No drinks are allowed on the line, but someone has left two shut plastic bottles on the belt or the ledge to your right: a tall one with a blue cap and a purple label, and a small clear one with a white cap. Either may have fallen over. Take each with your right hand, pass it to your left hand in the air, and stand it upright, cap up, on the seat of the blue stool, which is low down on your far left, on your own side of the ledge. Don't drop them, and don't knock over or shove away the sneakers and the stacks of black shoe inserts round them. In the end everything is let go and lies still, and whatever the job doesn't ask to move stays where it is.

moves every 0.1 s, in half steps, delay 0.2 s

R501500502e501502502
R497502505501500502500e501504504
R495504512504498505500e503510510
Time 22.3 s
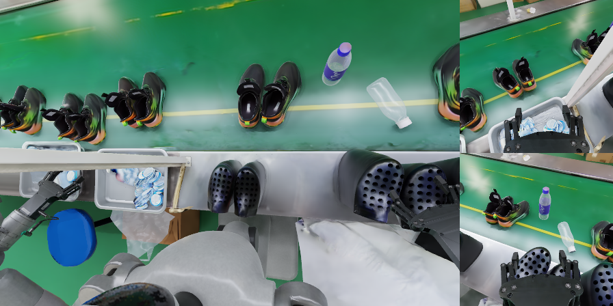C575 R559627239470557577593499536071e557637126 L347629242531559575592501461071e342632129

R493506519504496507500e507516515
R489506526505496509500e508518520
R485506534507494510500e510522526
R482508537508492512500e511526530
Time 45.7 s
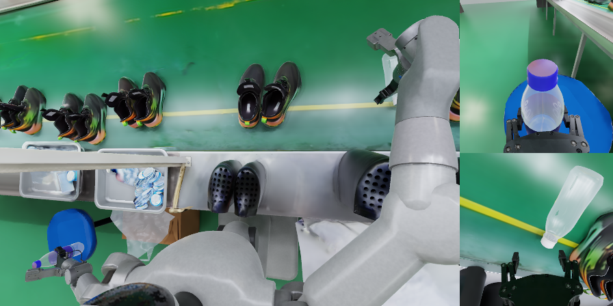C575 R578695302516598494586489550070e550608229 L224713137406534501501500600064e357655127

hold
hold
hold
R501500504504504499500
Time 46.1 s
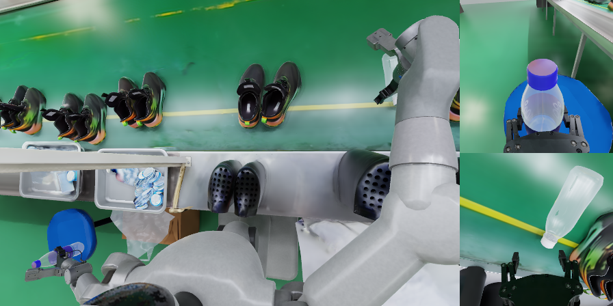C575 R578695302516598494586489550070e550608229 L224713138406534501502500600064e357655127

R504502507506508500500
R507504517515516500500
R514508525522522497500
R513510529527528498500
R515512533529532499500
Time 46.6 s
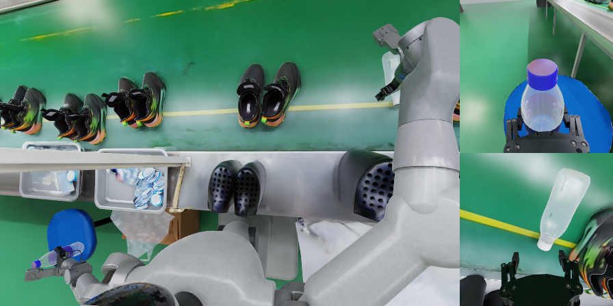C575 R581695304518598501590483540070e553610227 L224713138406534501501500600064e356655127

R513512529527528500500
R510512526525524501500
R505510517517516501500
R500508508509510501500e505500494
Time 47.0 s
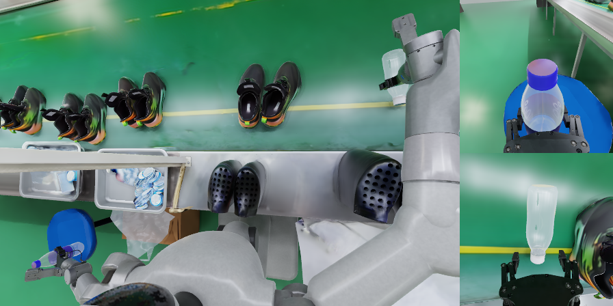C575 R584696310522596515595476518070e558615223 L224713138406534501501500600064e356655127

R497504505504504501500e500490500
R505496503
R499496503
hold
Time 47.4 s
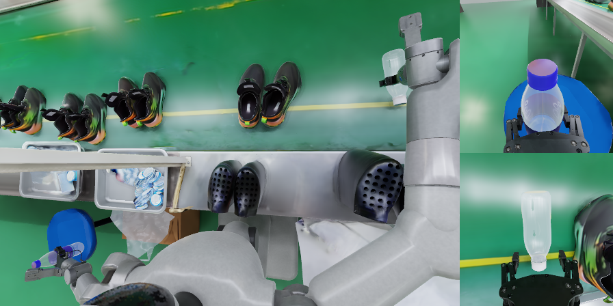C575 R585698313523595521597475508070e560617221 L224713138406534501501500600064e356655127

R499496503
R499496503
hold
hold
hold
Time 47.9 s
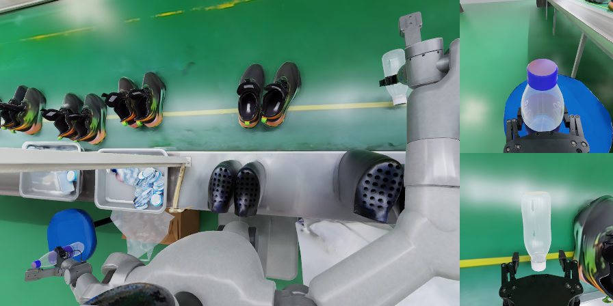C575 R585698313523595522597475508070e559617221 L224713138406534501501500600064e356655127

R504518505 L500500500501500502514
R507536510 L500500500501500502508
R513556508 L500500500500500500506
R516564510
R514558506
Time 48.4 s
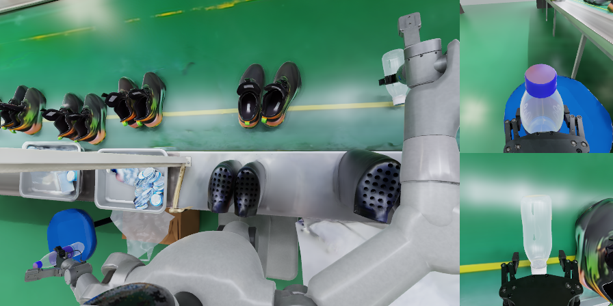C575 R586701315522595523597475508070e557619223 L224712137406534501501500600069e356655127

R512550505
R509536501 L508496500
R506524498 L515494500
R504512499498502501460 L534486496
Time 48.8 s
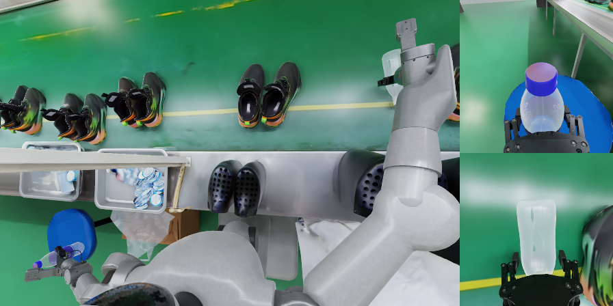C575 R589711317522595523597475508070e552624228 L224713137406534501501500600070e356655127

R501506497498502501460 L549480497
R499504498499500498460 L565466494
R501504497499500498460 L574454496
R501504497500500500460 L563434495
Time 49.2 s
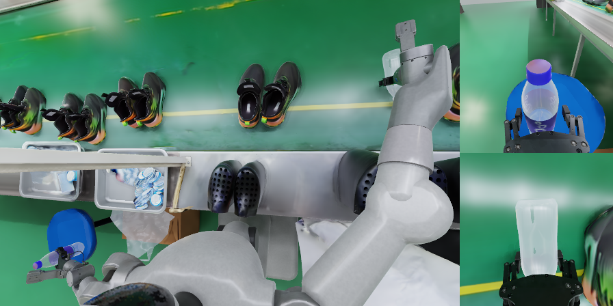C575 R589713317522595522597476507061e549626230 L230710138406534501501500600070e362654122

R501504497 L551422497
R499504498e497492503 L531436499
R499504498e495492506 L520460496e527490487
R501502497 L510484499e516502497
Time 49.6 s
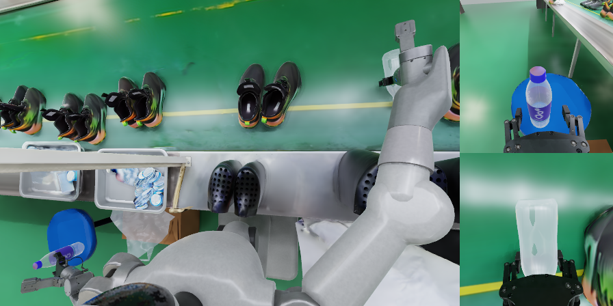C575 R589713317523595522597475507061e549626229 L243698137406534502501500600070e375646112

L503496497
R499504498
R499504498
hold
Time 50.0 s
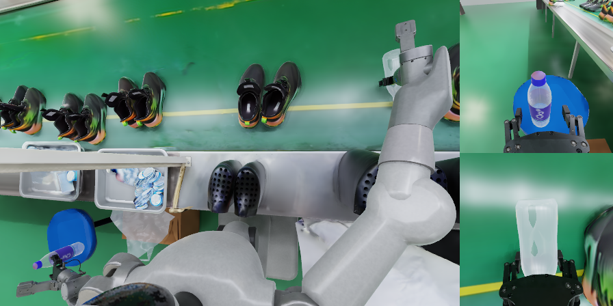C575 R589713317523595522597475507061e549624230 L245692137406534502502500600070e378645110

R499504498
R499502498
R499504498
R499494498 L497504511499504496500
R499482498 L493506525498508494500
R499454498501494496490 L483506560496520487500
R503428503505488490490 L480510584493530479500
R502430506514476477490 L482502610490538476500
R500444506519466467490 L487498621490542474500e438478522
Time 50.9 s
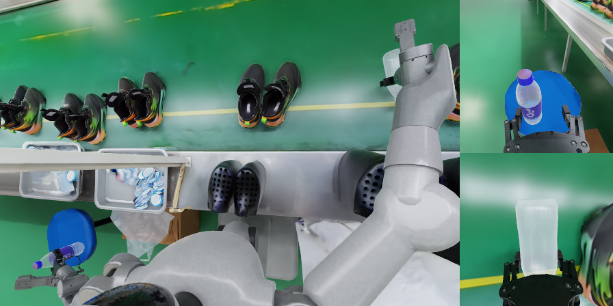C575 R589710316524595521596474509061e551622228 L244695143409540507508501600070e375643110

R482448503519460467490 L501486630491546478500e444486524
R474444504518458465490 L512478626496544480500
R453436504518458465490 L532470622495542485500
R438430503517458467490 L544464616496540489500e473488513
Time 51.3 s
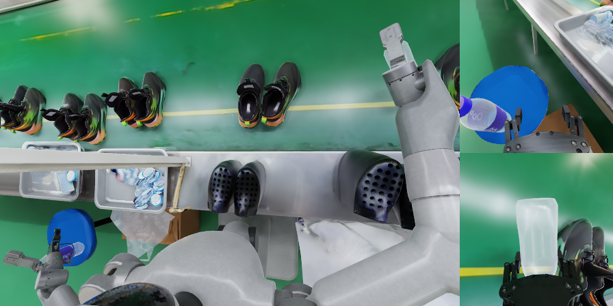C575 R589697317539583541581448528061e564614215 L244695170426558533542502591070e362638114

R416420505515456468490e520470458 L561458609498538492500e492504507
R405412504517458466490 L566448605503534495500
R392406504517456466490 L576444596504532499500
R388406503515456468490 L584444587503532501500e511512496
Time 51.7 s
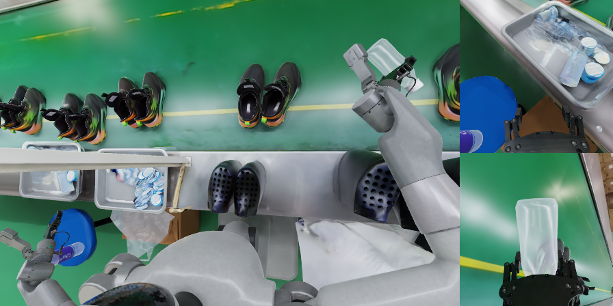C575 R576683318542567562554427542061e570609205 L254688193443565550565500576070e357635116

R387408502515456468490 L588444581504530501500e516526497
R387406502515456468490 L588438581509528503500
R387410500515456466490 L589438579508528504500
R385410502517456466490 L592442574505526503500e503518503
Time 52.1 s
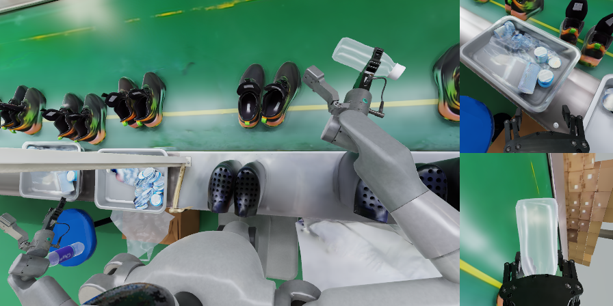C575 R553665318534550580519413546061e571604201 L271677211455564563580498559070e359636116

R382422499517456467490e496486499 L593442576505526503500e497524509
R381428495519456467490e497492503 L591438578508526504500
R378444492519458467490 L591438578506528505500
R376452491518458465490 L593438578506528505500
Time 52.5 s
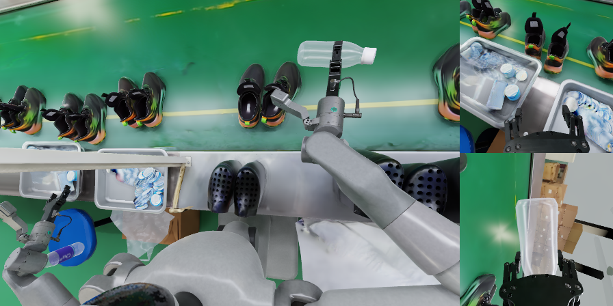C575 R532651318519535592486409538061e570600200 L288667224465561571589497546070e359639116

R371462488518458465490 L594438580506528505500
R372468485519458467490e482494531 L593440578506528505500
R367478483521458466490e480504538 L595440577506530505500
R368492480519460467490 L595442575506532505500
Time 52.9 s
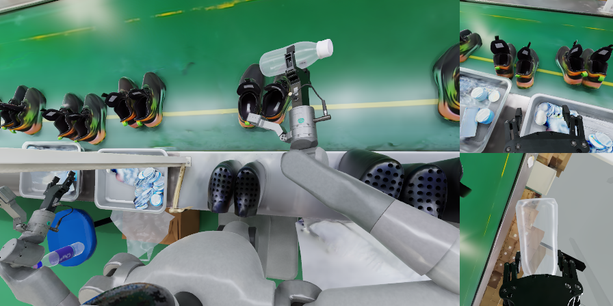C575 R507642316497521598455413517061e566594205 L307655239478558579596498528070e355639119

R361504478521458466490 L597444575505534503500e447466539
R363506478521458466490e453492557 L600446572505534503500e445460546
R363512478521460466490e451500557 L601454569501538504500
R363514478522460468490 L605454568501542504500
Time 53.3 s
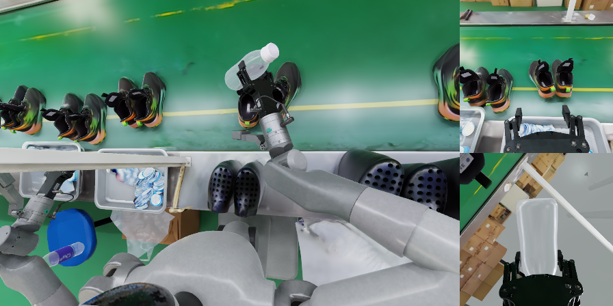C575 R476639312468509594431429483061e558592216 L328642256498553585600499503070e343635129

R361514476523458466490 L606458565501544502500
R363514478523458466490 L609460562501548502500
R363512478523460466490e436502545 L611464560501552502500
R363508478525460467490e439510540 L612468557498552501500
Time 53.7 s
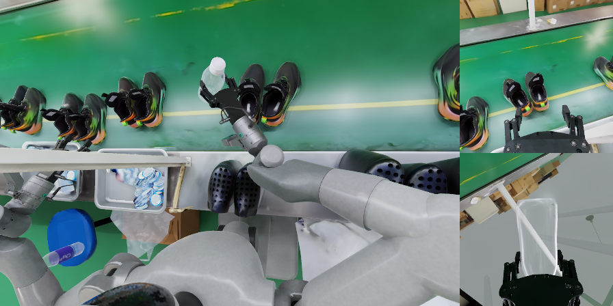C575 R447643307443507582426453452061e545590227 L350633269523553582596501473070e332628143

R363510478522460470490 L611472553496554501500
R361510476522458468490 L610472552499556503500
R374506478520464471490 L596478546498548501500
R388500483521468474490e435504520 L586480540498542501500
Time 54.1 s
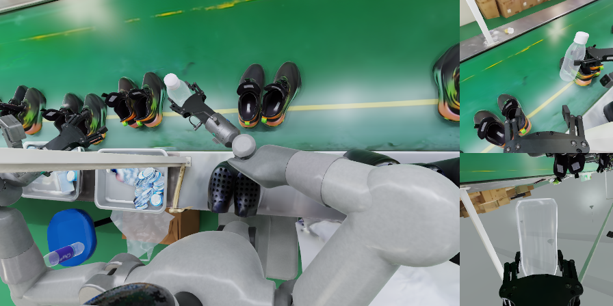C575 R420648302423512563436480426061e531590235 L373626280551554567579501438070e325620164

R422496486516476483490e465514515 L559486530498530501500
R452496494508486491490 L539494519498518501500
R478494496503494497490 L516500510498508501500
R489492497 L507502502
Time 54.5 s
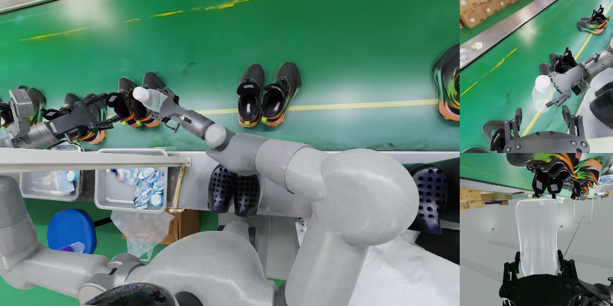C575 R401650298415520549450500413061e519590239 L387622287567555551560501420070e324615183

R496494499
R497492499
R497494499
R497494499
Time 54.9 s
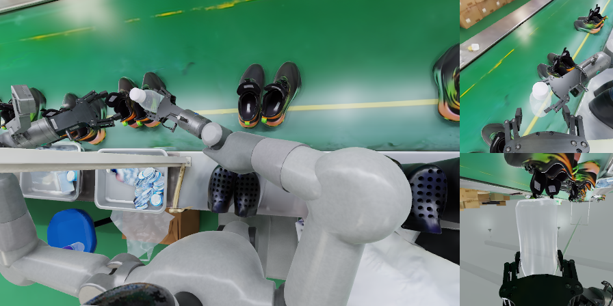C575 R399650298414520548452501412061e518590239 L389622288567555549558501419070e324614185

R497494499
R498496501
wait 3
L511506507501500497500
L521514512
L529524518502500499487
L534526523503500501487
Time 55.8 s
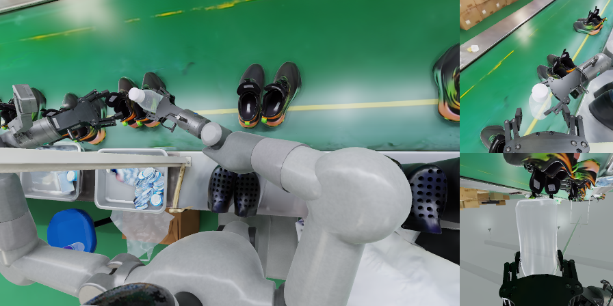C575 R399649298414520547452501412061e518590239 L390623288568554549558501419070e325614186

L534528521500500500491
L533526519
L527524519e505484515
L526522517e505482515
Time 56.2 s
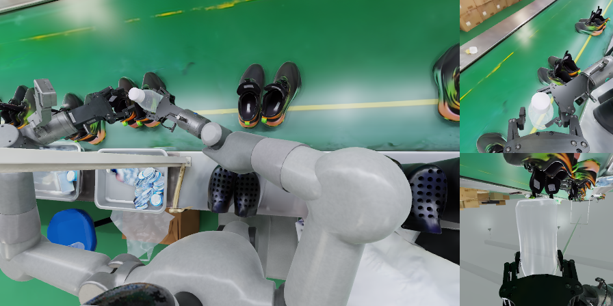C575 R399649298414520547452501412061e518590239 L397628293568553550558501419058e325613189

L514508512
L509504508
L504500505503500501460
L501500502501500502460
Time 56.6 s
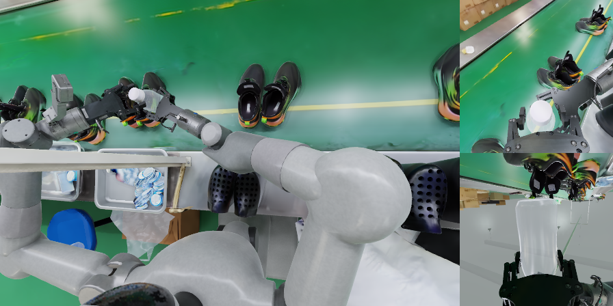C575 R399649298414520547452501412061e518590239 L401632296569554549558501418058e326611192

L499500503500498500460
L500500500500500500465
L500500500500500500465
L499500498500500500465
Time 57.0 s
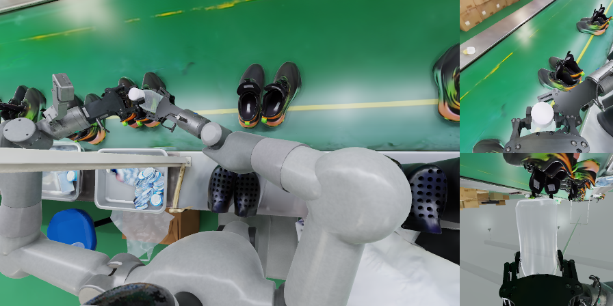C575 R399649298414520547452501412061e518590239 L401632296568553550558502419037e326611193

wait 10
R502500499500500500514
R502500499500500500511
R500500500500500500509
hold
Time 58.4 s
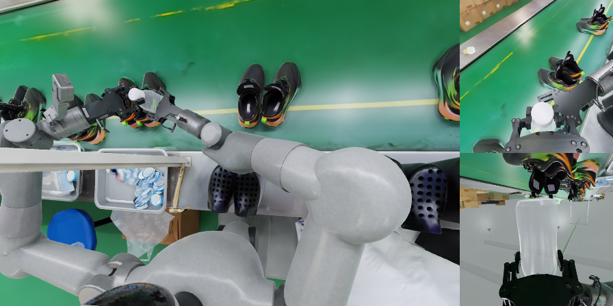C575 R399649298414520547452501412064e518590239 L401632296568554550558501419037e326611192

hold
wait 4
R507500496
R514498491
R535492485
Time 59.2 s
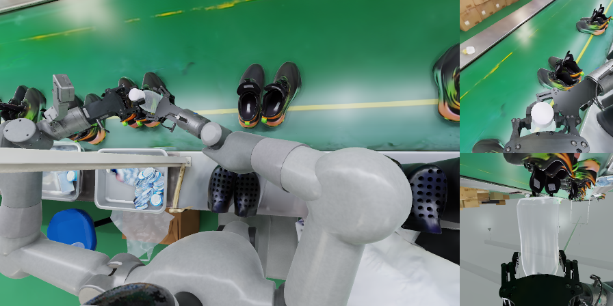C575 R399649298414519547452501412070e518590239 L401632296568554550558501419037e326611192

R550488478e557496482
R564484472e574496475 L491498499500498500490
R569480466 L484496495500496500490
R566482469 L464490484500490500490
